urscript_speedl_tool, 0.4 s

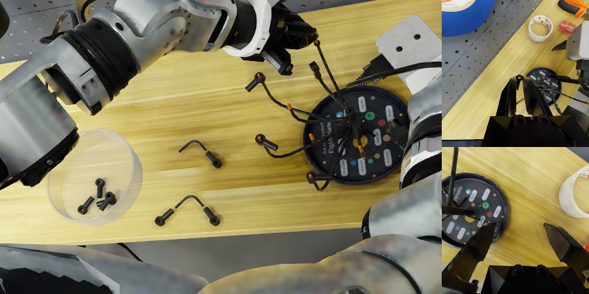R 4 681 351, -17 87 46, 89 -7 45, 82. L -111 587 415, 48 81 33, 59 -1 -81, 10. Camera 697, -30 85 43, 94 33 0

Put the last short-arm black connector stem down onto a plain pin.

speedl(in_tool([0.001, -0.001, 0.000, 0.00, 0.00, 0.00]), a=5) # right
rq_move(0) # right
speedl(in_tool([-0.007, 0.001, 0.010, -0.01, 0.00, 0.00]), a=5) # left
rq_move(243) # left
